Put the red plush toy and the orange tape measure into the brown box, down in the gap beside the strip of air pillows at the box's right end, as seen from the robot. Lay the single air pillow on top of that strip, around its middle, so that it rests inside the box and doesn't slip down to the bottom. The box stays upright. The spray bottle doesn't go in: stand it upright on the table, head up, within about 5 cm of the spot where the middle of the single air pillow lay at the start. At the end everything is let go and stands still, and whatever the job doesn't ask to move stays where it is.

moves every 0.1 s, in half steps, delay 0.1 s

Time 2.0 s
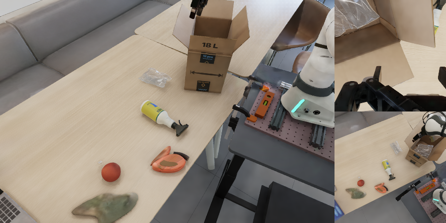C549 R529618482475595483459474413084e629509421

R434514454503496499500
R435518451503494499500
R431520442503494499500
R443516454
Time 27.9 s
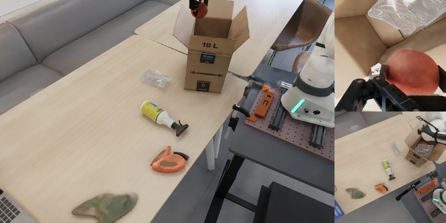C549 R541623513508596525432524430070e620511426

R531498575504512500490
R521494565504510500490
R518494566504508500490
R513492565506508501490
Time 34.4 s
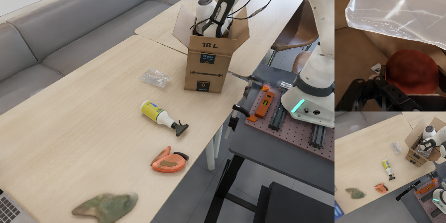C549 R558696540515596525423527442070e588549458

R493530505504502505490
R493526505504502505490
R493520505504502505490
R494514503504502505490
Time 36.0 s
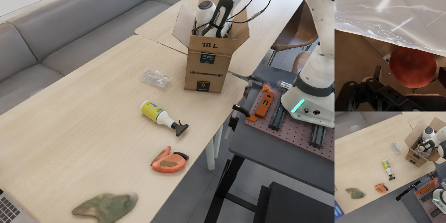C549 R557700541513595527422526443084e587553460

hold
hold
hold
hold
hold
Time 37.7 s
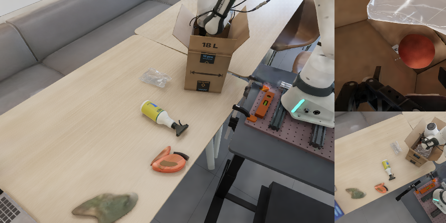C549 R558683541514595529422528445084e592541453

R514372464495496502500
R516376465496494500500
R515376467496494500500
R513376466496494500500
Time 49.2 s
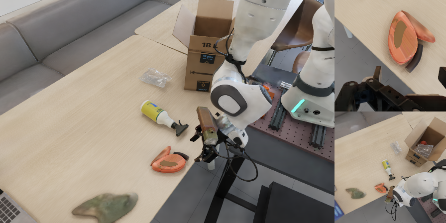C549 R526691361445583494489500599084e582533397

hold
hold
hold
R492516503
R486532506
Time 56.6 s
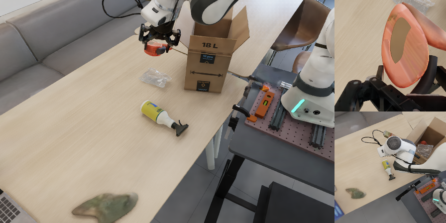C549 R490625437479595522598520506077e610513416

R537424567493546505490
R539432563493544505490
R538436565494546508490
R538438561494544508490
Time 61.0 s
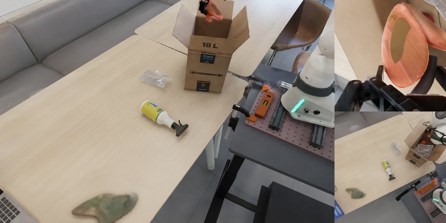C549 R551628536506588546455544422077e619513432

R510486521508516506490
R510486519508516506490
R510486519506516505490
R509484518506514505490
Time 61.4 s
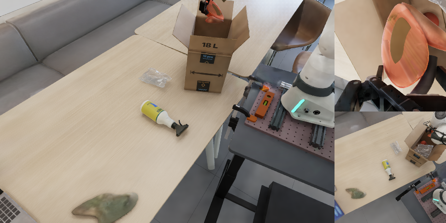C549 R553629538508588547449545426077e618514434

R504482513507512504490
R502480510507508504490
R499478506505506503490
R500478504505506503490
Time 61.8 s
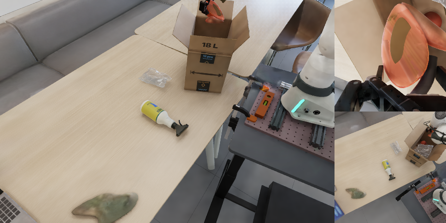C549 R554629540509587548447545428077e617514435

R500478504504506505490
R501478503504506505490
R500480500
R499484497
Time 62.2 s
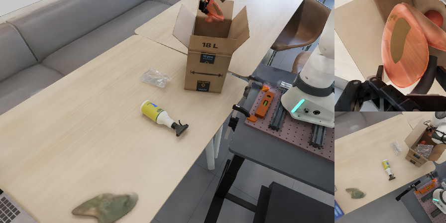C549 R553629541509587549445545430077e617514435

R501486494
R502490492
R504494493
R506498492
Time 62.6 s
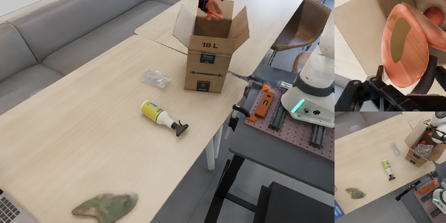C549 R553627541508586550444545431077e618514434

R506502492
R508504493
R505504494
R504502497
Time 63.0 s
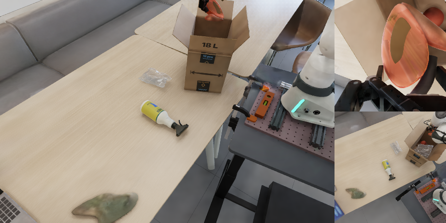C549 R553627541509586550444545431077e618514434

hold
hold
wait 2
R499518502505500498490
R501538503510502498490
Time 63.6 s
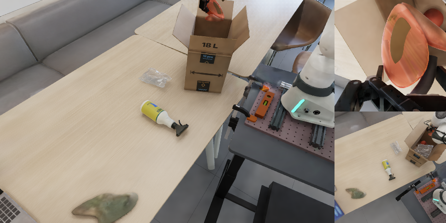C549 R554627540509586550444546431077e618514433

R501562503514502498490
R497582505515504501490
R491598509512502504490
R487606511507502504490
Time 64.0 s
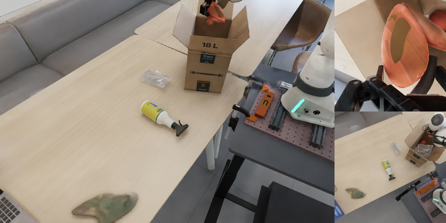C549 R556633540512582556444552436077e616515435

R484608514
R481608515
R478606520
R476606524
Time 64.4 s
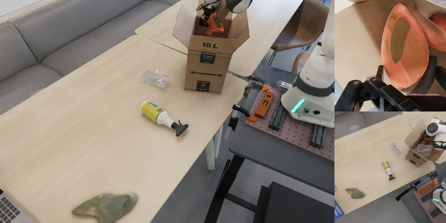C549 R557647539513581558443554438077e609519439

R475608526
R475610526
R474612525
R476612524
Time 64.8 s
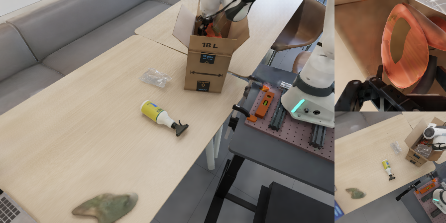C549 R556660540513581558443554438077e602526444

R480604521495500504490
R484594519491504504490
R489582517488510505490
R493574514483516507490
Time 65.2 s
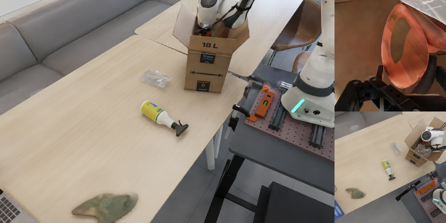C549 R556672541514581557442553438077e595533449

R490558511485512508490
R494556508483512507490
R495552506483510507490
R495552504483510507490
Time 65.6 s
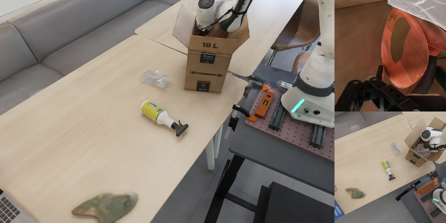C549 R556678542516584552436548440077e594537452

R495546504487508504490
R495544504487506504490
R495544504487506504490
R496544503487508504490
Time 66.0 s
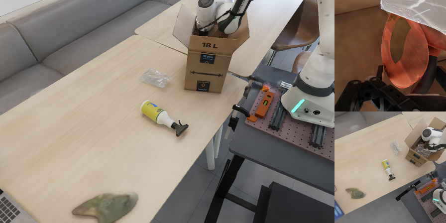C549 R557681542516587547433544441077e595539455

R496546503487508504490
R496544503487508502490
R495538504489506503490
R494532503492504503490
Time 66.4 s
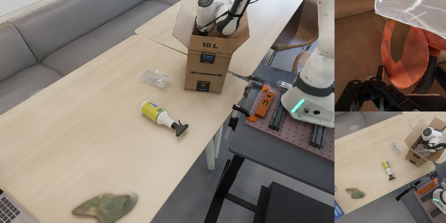C549 R558684542516589543430541442077e596540457

R494528503493502501490
R492526503493500501490
R492526503493500501490
R494526503495500502490
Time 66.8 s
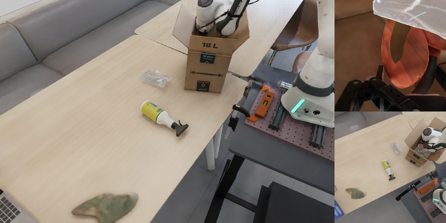C549 R557684542517589542430541442077e596541458

R495524504495500502514
R498518504497500501507
R496510503497500501507
R496502500
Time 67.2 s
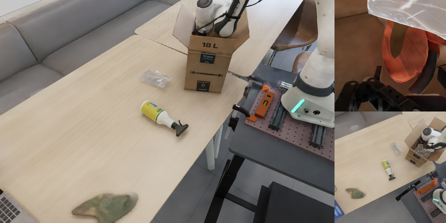C549 R557687542517590540429539441083e596543460

R497502496
R501502494
R503502495
R505502496
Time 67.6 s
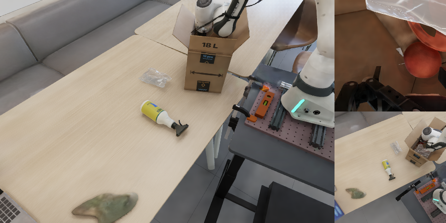C549 R556687543516590540429539441084e596543460

R505500496
R504500497
R504500497
R504500497
R504500497
R504500497
R504498497
hold
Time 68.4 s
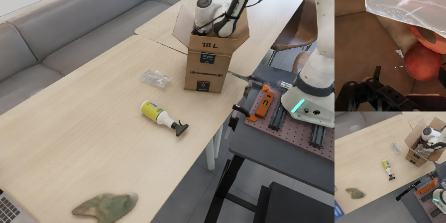C549 R557688542516590540429539441084e596543460

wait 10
R510474489
R517450480
R517420480
R514396482
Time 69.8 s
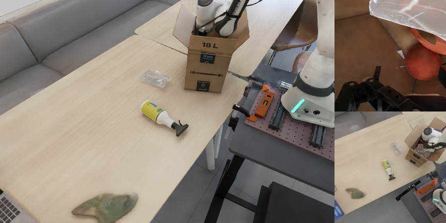C549 R558685541516590540429539441084e597540459

R510384485
R508380484
R507382483
R507386483
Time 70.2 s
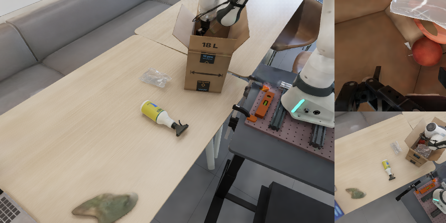C549 R559669541516590541428539442084e603530452

R507388483
R506388485
R503388486
R498388486
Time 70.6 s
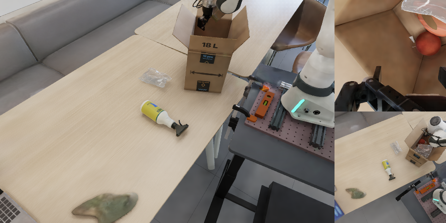C549 R559652539516590540428539442084e611522445

R482390482495494497500
R466392478489488494500
R438398472480480487500
R415402474473472482500
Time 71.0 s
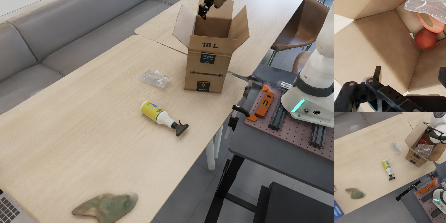C549 R557636536516591537430538439084e616516438

R399420482472470481500
R393438489473472482500
R394456497475474483500
R417482509482482486500
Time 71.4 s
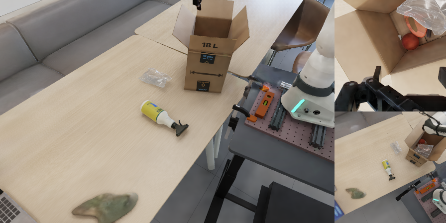C549 R546621529520594527443534425084e615516435

R414496509482484486500
R409502507481482484500
R394498501480480483500
R409500507486486488500
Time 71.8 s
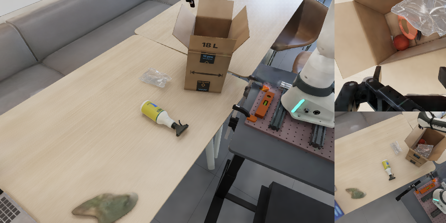C549 R536618526525595521453531417084e609520439

R403508504490498493500
R402516501495508497500
R395522495496514498500
R405522496500516500500
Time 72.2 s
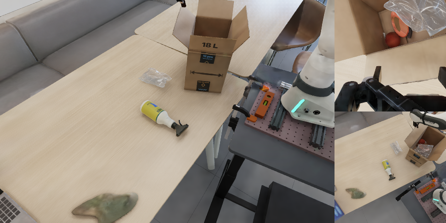C549 R525617523528595516457528414084e601526443

R405532491501518498500
R405540487501522498500
R403546483501524498500
R417542491502520501500
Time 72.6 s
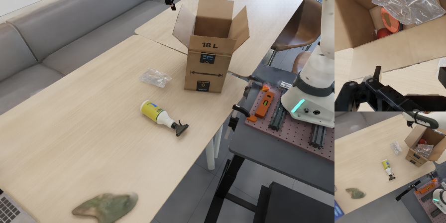C549 R514620519530594513452527417084e593533445

R418550489502520501500
R419556487502522501500
R415562481502524501500
R428556487503522499500
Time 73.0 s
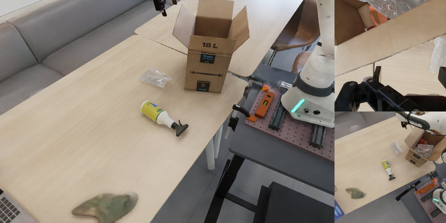C549 R504625514531594510446527420084e585541446

R431564485503518499500
R432570483503514499500
R430578479504512502500
R440566485504512500500
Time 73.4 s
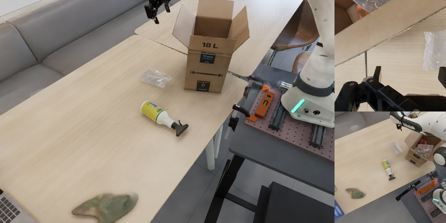C549 R496633509532594508442527423084e579550447

R447572481504504500500
R449578480504498500500
R449586476504494502500
R455574486505494503500
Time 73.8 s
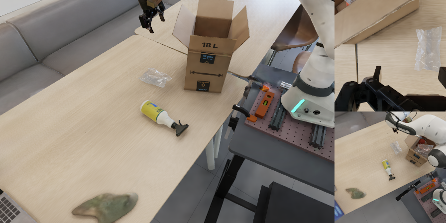C549 R490642504533594508443527422084e574558446

R457580487505492503500
R462584487505490503500
R461594484507486504500
R468582492508488502500
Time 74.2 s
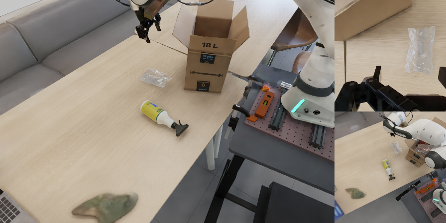C549 R485652498532594509446525420084e571562444

R472586490509486500500
R472588488509484500500
R473596483508482502500
R478582491507484499500
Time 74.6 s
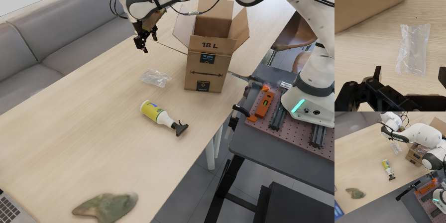C549 R482662493531595511451525417084e569567443

R479582489507484499500
R477576493506484501500
R476574494508484502500
R477568497508486502500
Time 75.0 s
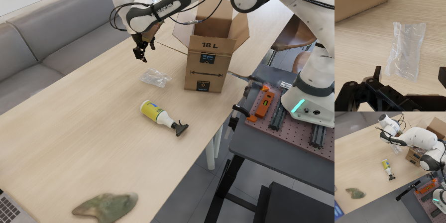C549 R480672489530595512457525413084e567571441

R479562501508488502500
R480554503508490502500
R481546506508490502500
R482540509508492502500
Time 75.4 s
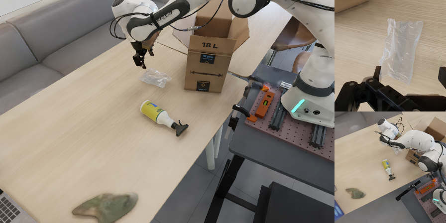C549 R478679486529595514461525411084e566574440

R484536510508492502500
R483536511508492502500
R481536510508492502500
R481536510508494502500
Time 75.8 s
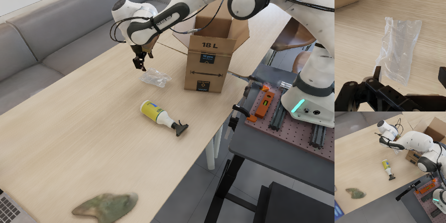C549 R478682485529595515463525411084e566576440

R482532513508494502500
R483528516508496502500
R485524517508496502500
R485520519508496502500
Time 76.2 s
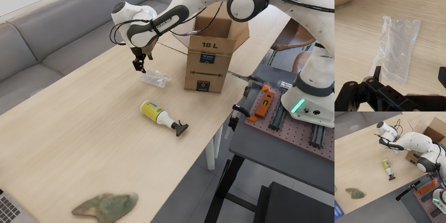C549 R477684484529595515464525410084e565577439

R486520518508496502500
R486520518508496502500
R488518514505498503500
R490514511
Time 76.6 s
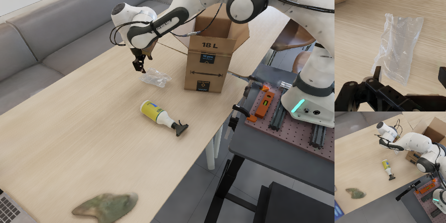C549 R477685485529594517465527410084e565579439

R493506505
R495498502
R497494501
R500494500
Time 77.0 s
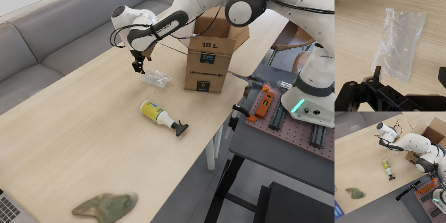C549 R475687486528594519466528410084e565581439

R503496499
R505498498
R506500497
R506500497
R506500497
R505500498
R505500498
R505500498
R505500498
R505498498
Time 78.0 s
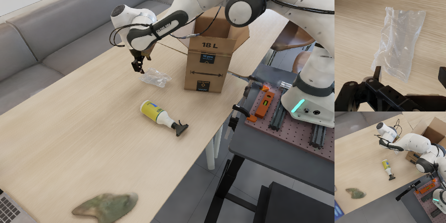C549 R475686486527594519465528410084e565581439

R505498498
R503496499
R503496499
R502496501
R502496501
R518506509497512501500
R534516517495524502500
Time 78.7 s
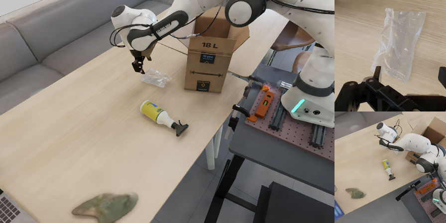C549 R476687486528594518464528411084e565581440

R547538522492530503500
R552556522491532504500
R540568514491522504500
R527574505493514505500
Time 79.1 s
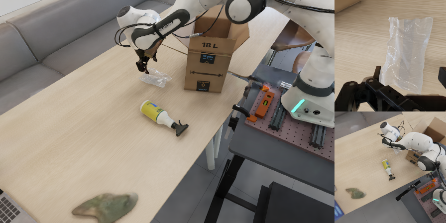C549 R483692491531594513453527416084e566581443

R513570498495506506500
R503568495496504507500
R495550493499502506500
R495546497499502506500
